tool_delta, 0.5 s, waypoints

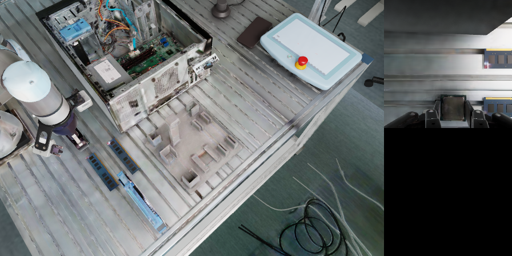R -343 752 350, 0 100 0, 66 0 -75, 37. Camera 770, -1 89 46, 100 2 0

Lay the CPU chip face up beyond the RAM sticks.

R500499502500500500513
